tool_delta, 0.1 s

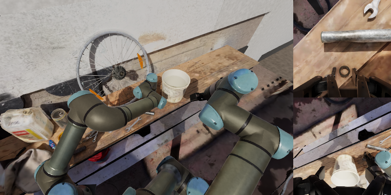R 285 560 452, -1 88 48, -100 2 -5, 87. L 46 965 713, 0 100 0, -97 0 22, 39. Camera 980, 1 77 63, 100 -1 0

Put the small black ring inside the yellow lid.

L501500503500500500501
